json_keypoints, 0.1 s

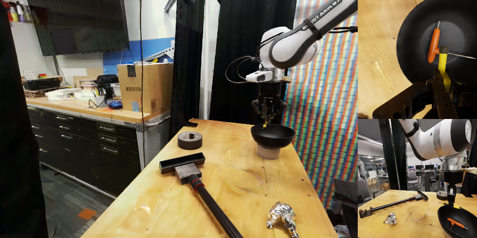R 480 -172 156, -3 0 -100, -100 8 2, 10. Camera 385 609 420, 54 -78 -32, -83 -55 -4
{"arm": {"points": [483.5, -171.5, 276.1, 495.2, -173.1, 155.7, 465.7, -170.6, 156.5]}}

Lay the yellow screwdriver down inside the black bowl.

{"arm": {"points": [446.4, -208.2, 242.9, 456.3, -210.2, 122.9, 436.5, -206.1, 122.9]}}
